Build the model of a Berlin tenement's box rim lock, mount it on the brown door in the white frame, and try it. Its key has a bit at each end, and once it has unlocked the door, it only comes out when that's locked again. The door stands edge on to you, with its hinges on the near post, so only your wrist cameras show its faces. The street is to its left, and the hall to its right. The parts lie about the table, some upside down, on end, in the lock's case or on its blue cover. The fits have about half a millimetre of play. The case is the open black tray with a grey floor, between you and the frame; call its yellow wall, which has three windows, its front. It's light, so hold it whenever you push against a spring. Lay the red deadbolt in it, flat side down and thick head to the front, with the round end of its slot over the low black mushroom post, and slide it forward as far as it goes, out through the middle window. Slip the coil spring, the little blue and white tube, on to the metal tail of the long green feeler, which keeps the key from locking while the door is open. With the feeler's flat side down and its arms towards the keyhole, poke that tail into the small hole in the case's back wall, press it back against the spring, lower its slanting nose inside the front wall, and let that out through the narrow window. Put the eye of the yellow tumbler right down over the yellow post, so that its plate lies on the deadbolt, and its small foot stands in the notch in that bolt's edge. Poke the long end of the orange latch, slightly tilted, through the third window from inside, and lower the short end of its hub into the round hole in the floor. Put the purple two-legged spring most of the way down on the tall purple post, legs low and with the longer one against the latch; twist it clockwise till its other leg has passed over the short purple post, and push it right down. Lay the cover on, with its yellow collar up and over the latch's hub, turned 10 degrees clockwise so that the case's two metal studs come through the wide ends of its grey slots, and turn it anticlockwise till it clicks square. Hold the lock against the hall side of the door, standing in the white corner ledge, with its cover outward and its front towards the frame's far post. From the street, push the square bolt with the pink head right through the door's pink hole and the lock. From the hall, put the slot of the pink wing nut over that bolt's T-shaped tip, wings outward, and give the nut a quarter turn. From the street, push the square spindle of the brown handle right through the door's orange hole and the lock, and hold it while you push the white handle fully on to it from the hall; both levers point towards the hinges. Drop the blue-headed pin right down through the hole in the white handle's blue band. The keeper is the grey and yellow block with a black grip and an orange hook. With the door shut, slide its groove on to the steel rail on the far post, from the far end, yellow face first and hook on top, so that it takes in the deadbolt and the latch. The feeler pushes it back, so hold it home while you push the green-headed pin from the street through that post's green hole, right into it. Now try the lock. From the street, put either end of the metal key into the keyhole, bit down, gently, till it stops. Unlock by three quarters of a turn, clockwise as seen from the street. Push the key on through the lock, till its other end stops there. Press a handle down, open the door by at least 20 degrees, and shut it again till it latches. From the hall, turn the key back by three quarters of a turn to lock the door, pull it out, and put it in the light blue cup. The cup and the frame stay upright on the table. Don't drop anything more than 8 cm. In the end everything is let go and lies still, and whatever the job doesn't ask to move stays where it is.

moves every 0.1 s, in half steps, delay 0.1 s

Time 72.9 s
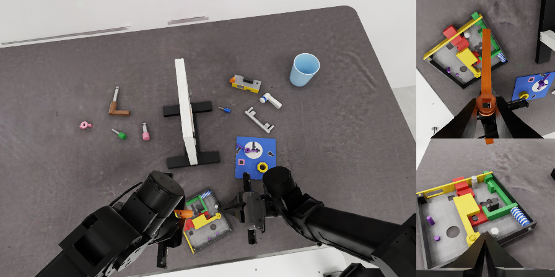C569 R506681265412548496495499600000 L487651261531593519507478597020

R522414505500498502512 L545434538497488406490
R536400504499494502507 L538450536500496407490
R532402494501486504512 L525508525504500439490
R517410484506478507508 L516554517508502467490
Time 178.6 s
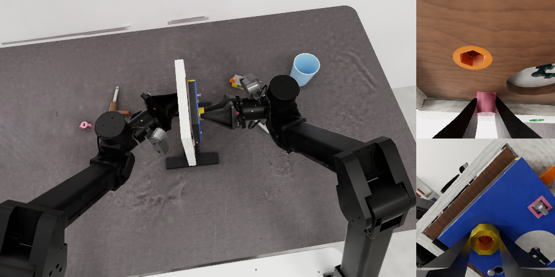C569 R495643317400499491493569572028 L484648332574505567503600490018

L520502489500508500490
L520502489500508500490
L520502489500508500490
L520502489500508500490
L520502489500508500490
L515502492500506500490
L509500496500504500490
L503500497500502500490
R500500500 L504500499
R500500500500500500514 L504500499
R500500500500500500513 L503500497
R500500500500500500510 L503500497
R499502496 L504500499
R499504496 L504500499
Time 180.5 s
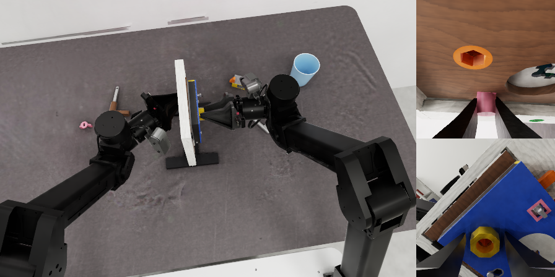C569 R495643318400498492493569572039 L484648332575505566503599490018

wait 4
L502500500500500500514
L502500500500500500512
L502500500500500500510
L493492506
L493492506
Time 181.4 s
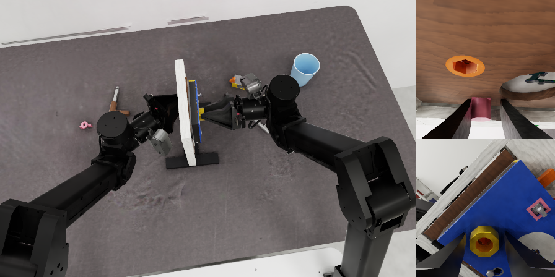C569 R495643318400499492493569572039 L485649331576506565502599489029

L493492506
R516500500 L470492489
R535500502 L450494473500496498500
R545498505500500498500 L425508498472480486506
R548496513 L410520537446462474506
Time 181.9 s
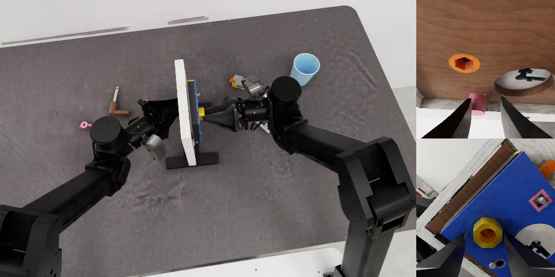C569 R496644316400499490492570571039 L483649327577507564502599487030

R529498509 L397520558434444467507
R516500504 L393524557431440463505
R507498504 L388528546433436463507
R507498504 L383528537435432462505
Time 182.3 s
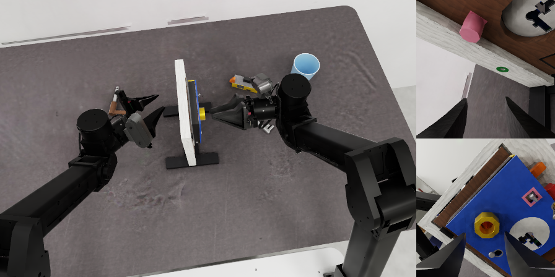C569 R501644317400499491493571570039 L466658334560527576530580448040

R508496506 L383528525439428463507
R508496506 L380526515441426463505
R507496504 L377524502446422466506
R503498503 L377520493449418467500
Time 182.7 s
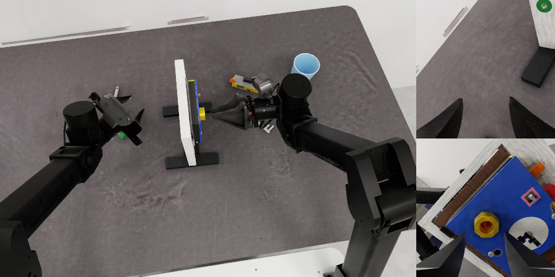C569 R502644317400499491493570571039 L450666337539548579563548439047

L378516481454414470500
L375512471456412474500
L376508458461410477500
L378502450465410482500
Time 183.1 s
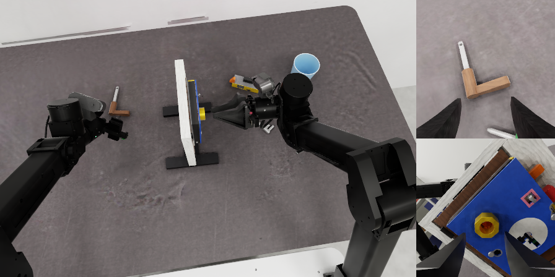C569 R502643318400499491493570571039 L430673332514571569593514467050

L394500456472420488500
L408500463480432493500
L438510491492458500500
L458522514501478504500
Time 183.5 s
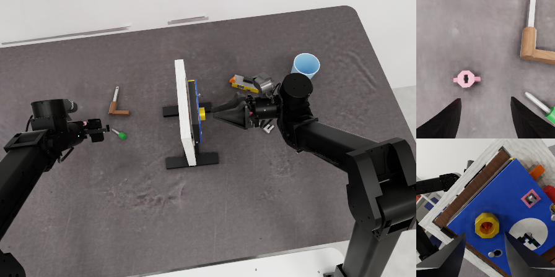C569 R502643318400499491493570571039 L413677322493586551599500514050

L472512519506490507500
L476490520510494508500
L476478518511494510500
L477480516509494510500
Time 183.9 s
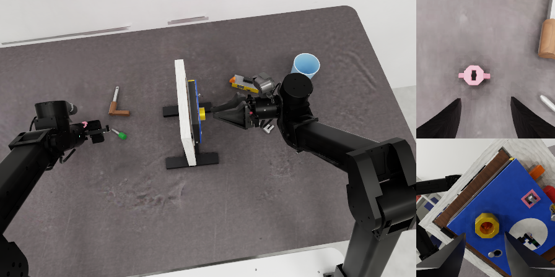C569 R502643318400499491493570571039 L411682322492587548598499518050

L477480514508494508500
L475480514508494508500
L482484513508496506500
L487488507505496505500
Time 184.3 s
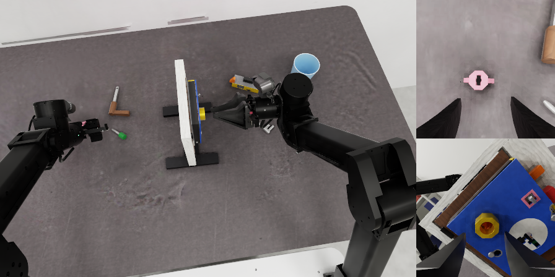C569 R502643318400499491493570571039 L410681323490586550598500520050

L495492503
L496496501
hold
hold
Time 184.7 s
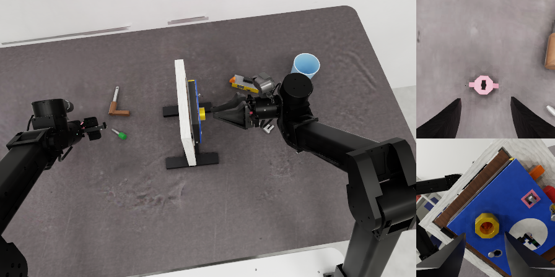C569 R502643318400499491493570571039 L409680324487585551598502521050

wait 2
L495516512500504498500
L491532523498510499500
L493536522497508497500
L501532512497506497500
L504518509
